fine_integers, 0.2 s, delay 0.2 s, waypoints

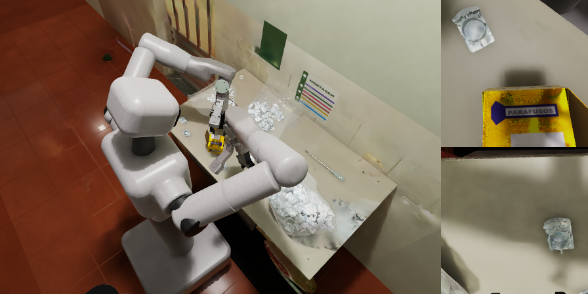R 332 -117 126, 9 -21 -97, 0 98 -21, 42. L 364 122 80, -26 -23 -94, -66 75 1, 43. Camera -102 -506 1127, 34 45 -83, 80 -60 1
33185,-11736,12572,-142,30314,-3274,4209,36422,12169,8021,9968,-26192,1705,4272

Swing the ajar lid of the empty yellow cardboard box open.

33168,-11674,12579,-207,30294,-3284,4164,33987,9926,10721,9880,-26225,2196,4178
